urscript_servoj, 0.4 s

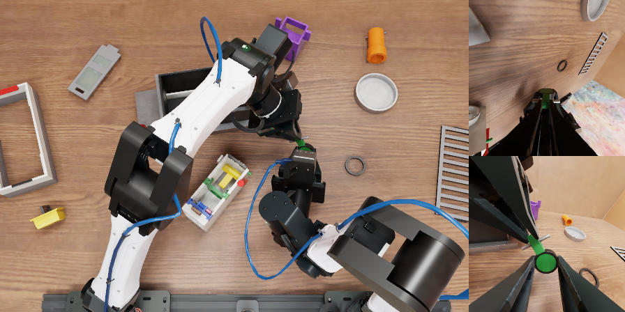R joints 51 104 17 57 63 15, 301 -117 77, 94 -24 -22, -20 -96 21, 33. L joints -34 129 111 -65 38 -32, 331 -92 109, -27 -57 -78, 3 -81 59, 11. Camera 28 35 895, 31 -1 -95, 0 -100 1
servoj([0.8976, 1.8121, 0.3049, 0.9941, 1.0919, 0.2550]) # right
rq_move(164) # right
servoj([-0.5907, 2.2590, 1.9314, -1.1296, 0.6675, -0.5627]) # left
rq_move(224) # left

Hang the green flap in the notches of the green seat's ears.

servoj([0.8977, 1.8118, 0.3050, 0.9917, 1.0883, 0.2589]) # right
rq_move(122) # right
servoj([-0.5908, 2.2594, 1.9272, -1.1239, 0.6686, -0.5634]) # left
rq_move(255) # left
